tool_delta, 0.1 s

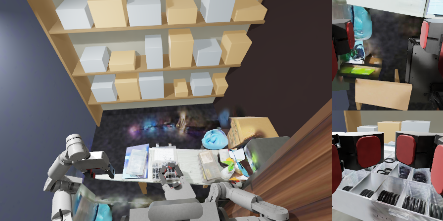R -24 1204 497, -41 4 91, 91 1 41, 2. L -434 1122 394, 0 100 -1, 100 0 3, 106. Camera 1266, -1 76 65, 100 2 0

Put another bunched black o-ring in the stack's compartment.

R499501500500500500535 L500500500500500500500
